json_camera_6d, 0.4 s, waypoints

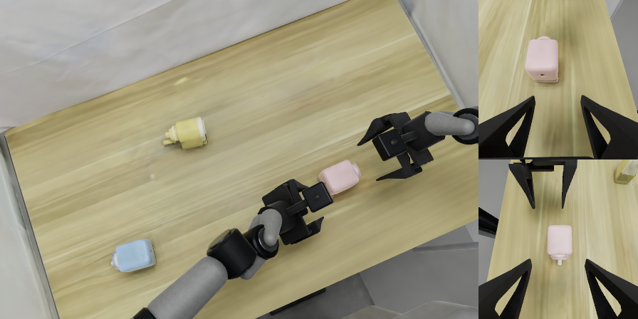R 258 0 834, -57 44 69, -42 -88 21, 73. L 144 91 873, 67 -15 72, 43 88 -21, 64. Camera 945, 0 -24 -97
{"right": {"position": [0.258, 0.000, 0.834], "rotation": [-0.706, 0.168, -0.689, -0.417, -0.884, 0.212], "gripper": 0.073}, "left": {"position": [0.144, 0.091, 0.873], "rotation": [0.604, -0.452, -0.657, 0.428, 0.879, -0.212], "gripper": 0.064}}

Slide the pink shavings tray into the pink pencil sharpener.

{"done": true}
